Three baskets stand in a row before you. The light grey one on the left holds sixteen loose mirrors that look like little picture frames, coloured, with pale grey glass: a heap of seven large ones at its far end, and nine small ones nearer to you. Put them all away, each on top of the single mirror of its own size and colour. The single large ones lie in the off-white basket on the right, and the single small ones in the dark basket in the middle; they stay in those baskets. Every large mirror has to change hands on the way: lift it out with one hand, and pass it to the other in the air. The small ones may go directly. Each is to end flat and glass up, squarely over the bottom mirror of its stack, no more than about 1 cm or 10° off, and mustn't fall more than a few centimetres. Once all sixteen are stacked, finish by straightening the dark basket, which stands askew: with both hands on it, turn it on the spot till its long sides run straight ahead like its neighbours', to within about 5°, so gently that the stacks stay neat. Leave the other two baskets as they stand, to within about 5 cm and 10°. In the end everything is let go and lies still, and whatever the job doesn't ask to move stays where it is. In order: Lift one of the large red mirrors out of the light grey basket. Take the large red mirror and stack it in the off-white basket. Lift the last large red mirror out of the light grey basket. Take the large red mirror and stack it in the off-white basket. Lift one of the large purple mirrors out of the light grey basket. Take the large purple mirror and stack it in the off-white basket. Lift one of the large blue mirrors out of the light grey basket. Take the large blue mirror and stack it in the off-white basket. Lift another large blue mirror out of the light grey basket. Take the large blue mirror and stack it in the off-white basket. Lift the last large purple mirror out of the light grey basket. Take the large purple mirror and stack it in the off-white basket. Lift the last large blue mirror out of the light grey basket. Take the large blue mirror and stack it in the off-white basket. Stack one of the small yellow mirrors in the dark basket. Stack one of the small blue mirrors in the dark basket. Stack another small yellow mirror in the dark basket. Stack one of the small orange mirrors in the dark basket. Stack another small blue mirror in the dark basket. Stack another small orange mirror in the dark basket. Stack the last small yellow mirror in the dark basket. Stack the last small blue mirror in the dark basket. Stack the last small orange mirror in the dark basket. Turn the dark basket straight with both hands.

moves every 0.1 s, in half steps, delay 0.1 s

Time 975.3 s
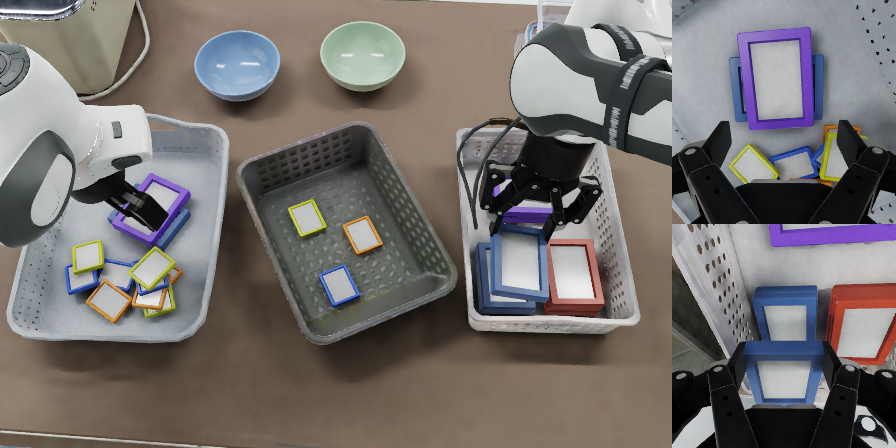C562 R560698350486593466599512490066e597583269 L430702364507599515586502449087e399579255

R494538525498488500490 L492530505504490496500
R494536527500490500490 L492526505504492496500
R494538528500490500490 L492524503504492498500
R494538528500490500490 L492524503504492498500
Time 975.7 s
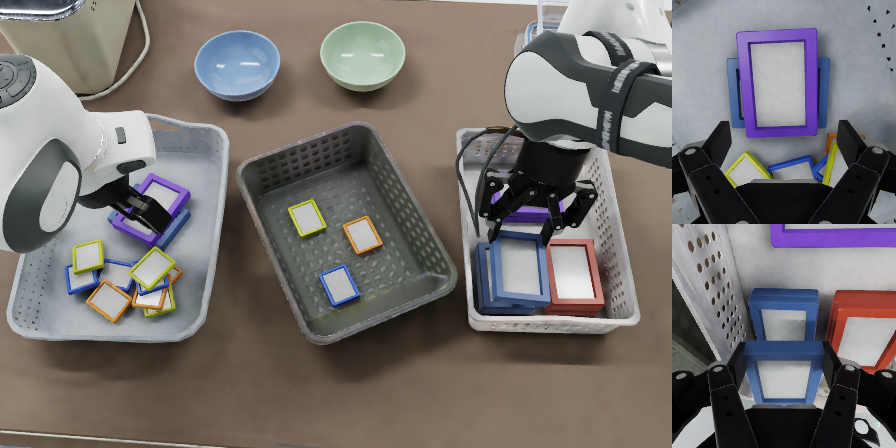C562 R560701350486593465599512493066e597584271 L430706365507599515587501451087e400579258

R494538527500490500490 L492522503504492498500
R494532527500492498490 L492516501504494498500
R492528527502494498490 L492512501504494498500
R492522527 L492508499504494498500
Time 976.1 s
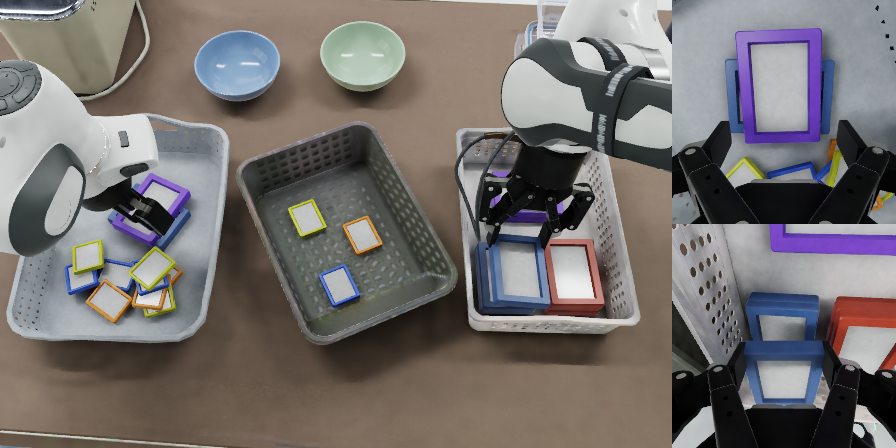C562 R561703350487593464599512495066e597585272 L430708365507599515587501452087e400579260

R492520527 L492504499504494498500
R494520527 L492504499504496498500
R496520524 L492504499504496498500
R494518523 L492504497
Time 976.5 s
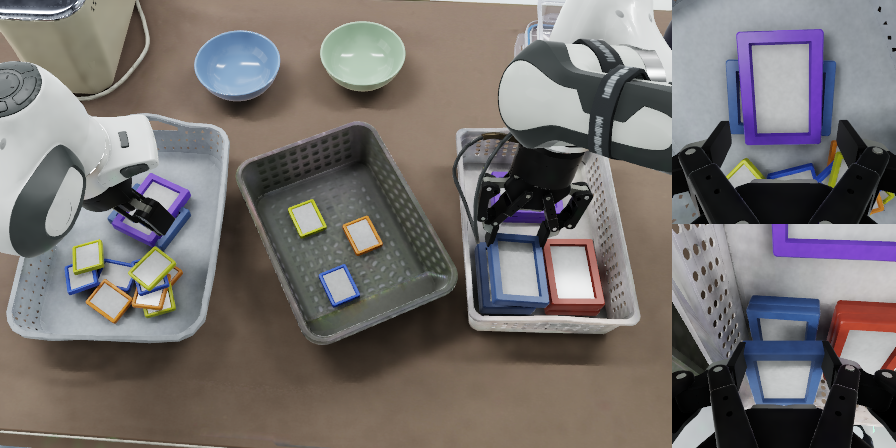C562 R560704351488593465599512497066e597585273 L430708366508598516588501452087e400579260

R495514516 L494502496
R499510510 L498500496
R502502506
R504498502 L500496498
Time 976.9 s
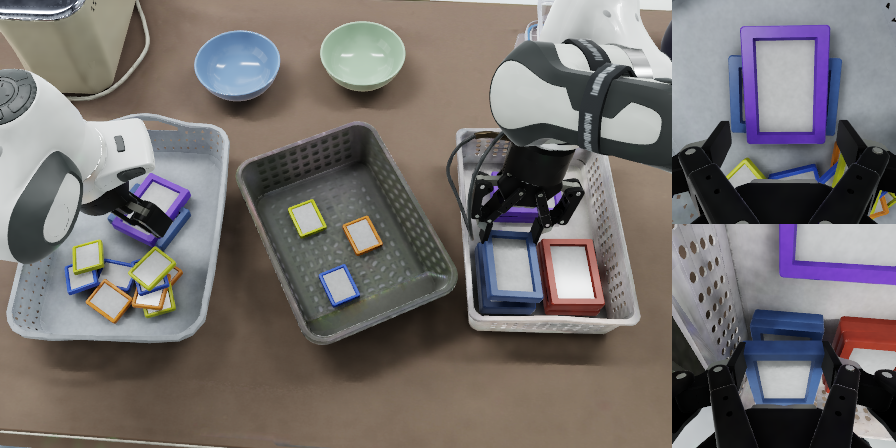C562 R559706353488593465599512498066e597587276 L429709365508598517589501453087e400579260

R504494498 L500494500
R502494496 L500494500
R502494494 L500494498
R502494494 L502494498
R502494494 L502494498
R504494494 L502496498
R504494494 L502496498
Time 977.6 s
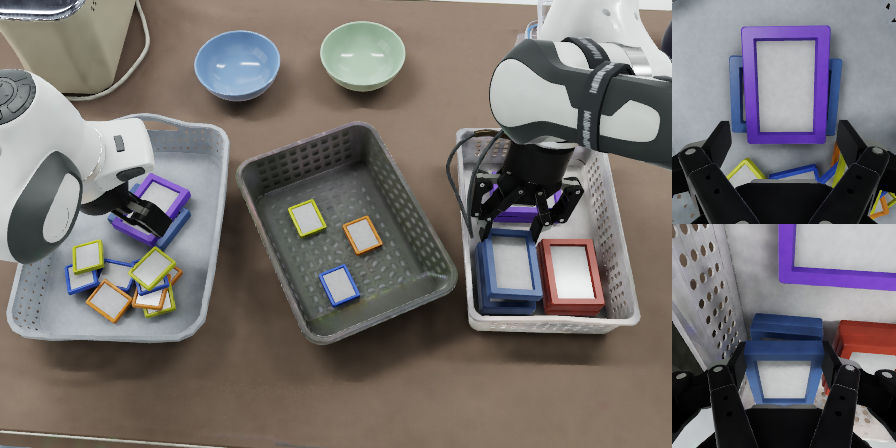C562 R559706354488593465599512498066e597587277 L429709365508598517589501454087e400579260

R504494494
R501496492
R501498492
R501500492 L500502496
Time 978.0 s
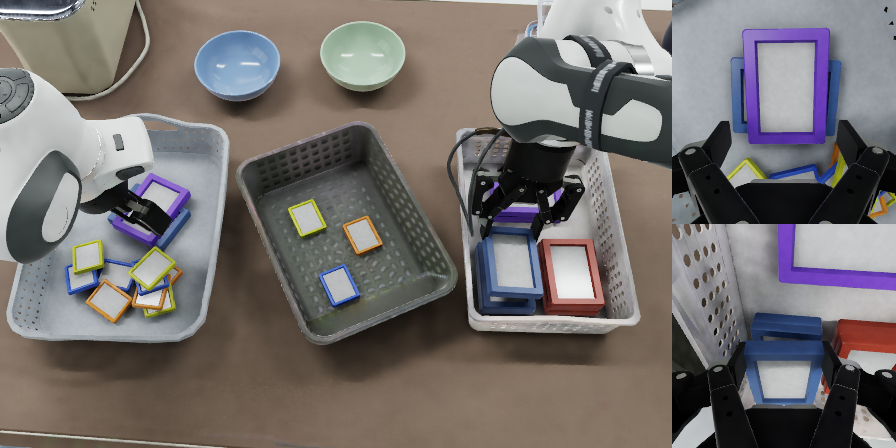C562 R559705354488593466599512498066e597587276 L429708366508598518589501454087e400579260

R501502492 L500502496
R502504494
R502502496
hold
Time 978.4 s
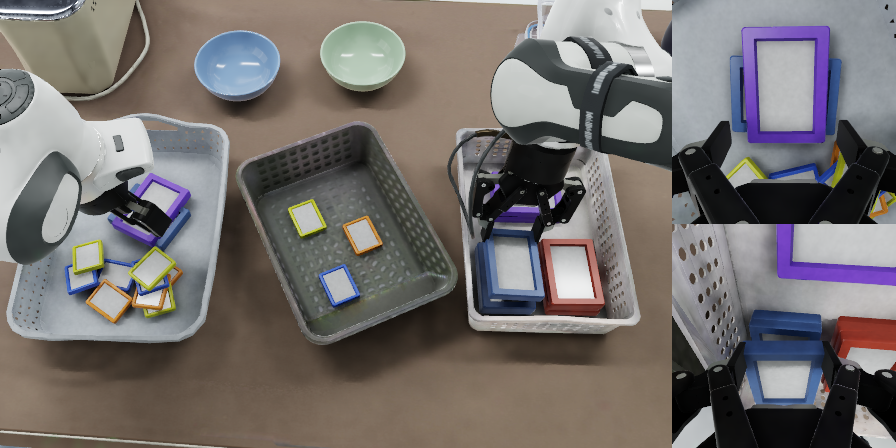C562 R560706353489593465599511498066e597587276 L429709365508598517589501454087e400579259

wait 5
R498510500 L500508502
R498516500500500498490 L502514502
R496520500 L502520504
R496524502504502496490 L502524506
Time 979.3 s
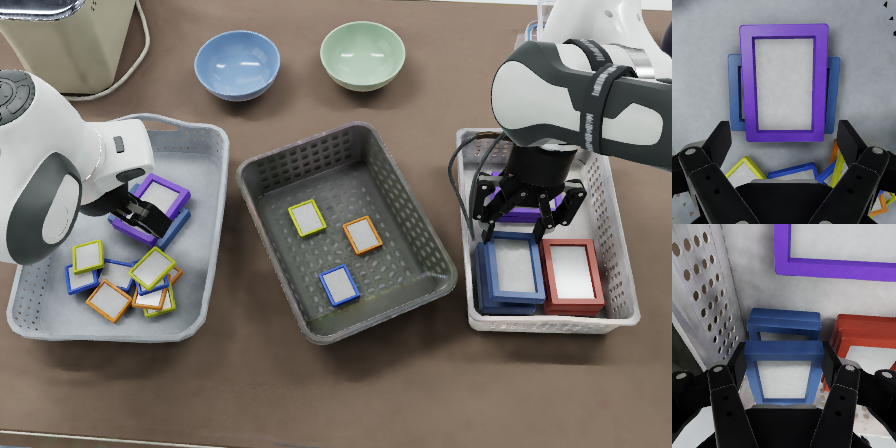C562 R560706352489593464599511497066e597587276 L429709364508598517588501453087e400579259

R494528506504500496490 L503528510
R495530508504500496490 L503532516
R495526508 L503532518
R495522510 L503528520
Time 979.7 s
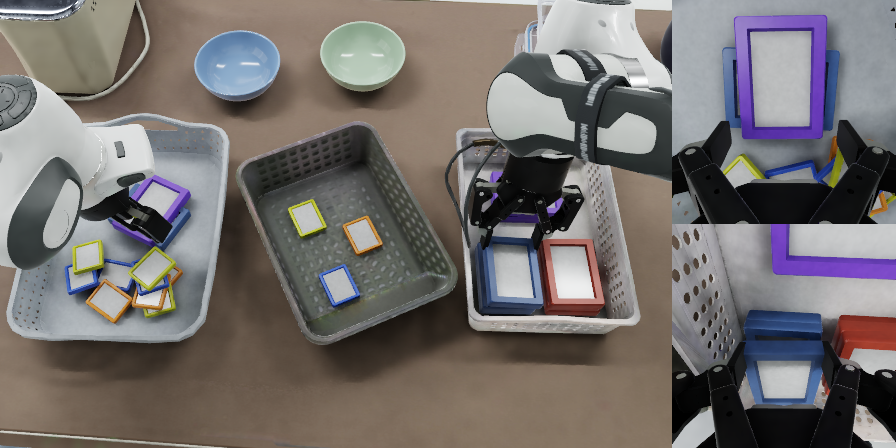C562 R560708351490593465600509497066e597587276 L429710364508598516588501453087e400579260

R495518512 L503526520
R497516512 L503522520
R497516512 L503520520
R495516510 L503520520
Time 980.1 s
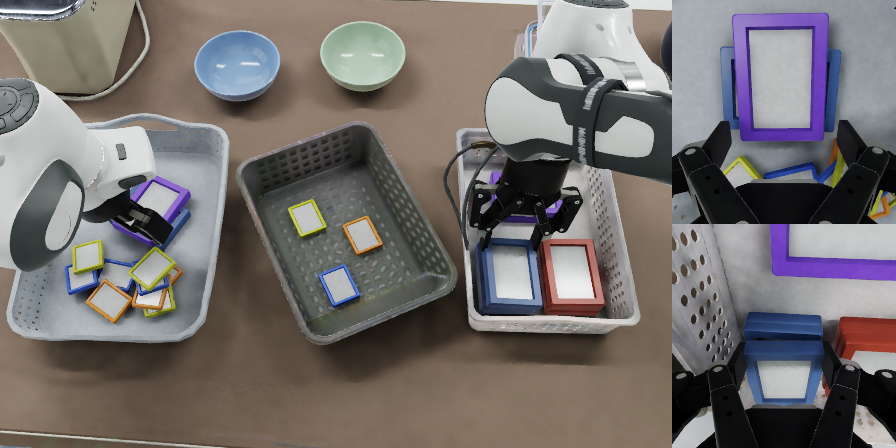C562 R560709352491594466600509497066e597587276 L429711364508598517589501454087e401579261

R495514508 L503518518
R496508506 L503514514
R498502506 L503506512
R498500506 L501500510
